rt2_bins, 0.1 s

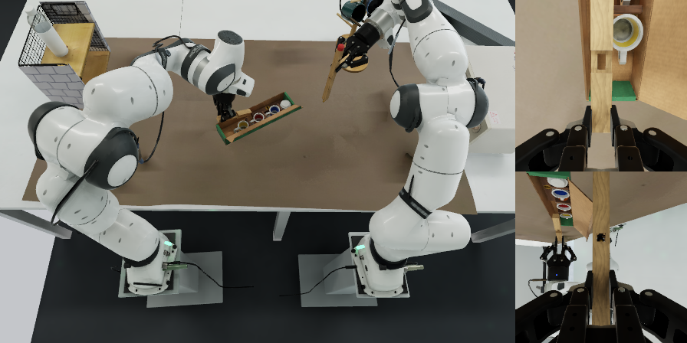R 562 -240 240, -60 70 -39, -76 -65 1, 18. L 438 158 113, -9 17 -98, -87 -50 0, 21. Camera -203 21 1079, 40 0 -92, 1 -100 0

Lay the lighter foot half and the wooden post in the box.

0 128 128 128 128 128 128 254 129 128 127 128 128 128 255
